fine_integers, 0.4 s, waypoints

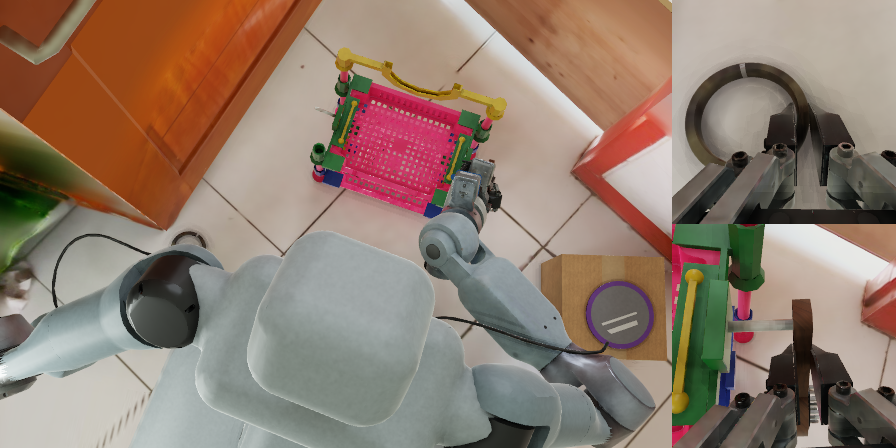R 432 -152 210, 64 -16 -75, 5 -97 25, 10. L 88 345 9, 66 -25 -70, -34 -94 0, 10. Camera 1 -3 1792, 15 6 -99, 37 -93 0
43187,-15173,21038,27464,1953,9842,995,8822,34508,937,27370,-4830,11372,962

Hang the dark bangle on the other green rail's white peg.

43187,-15174,21038,27470,1951,9869,0,8907,34406,953,27329,-4835,11504,0
